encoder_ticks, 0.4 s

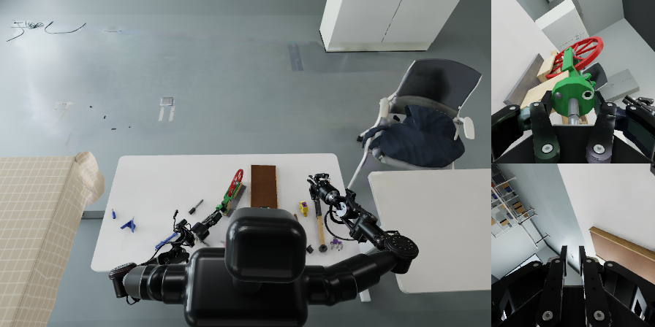R joints 42 -56 22 85 22 -4 -2, 496 -297 171, 80 33 -51, -60 30 -75, 17. L joints -9 27 -27 -81 74 21 -27, 371 110 90, 79 -60 -11, -21 -44 87, 54. Camera -134 13 1267, 54 -1 -84, 1 -100 2
2525,1416,2297,3010,2293,2007,2023,17,1942,2359,1739,1125,2895,2286,1743,54

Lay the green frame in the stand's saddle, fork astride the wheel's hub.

2525,1416,2297,3010,2293,2007,2023,17,1942,2357,1739,1127,2894,2286,1741,69
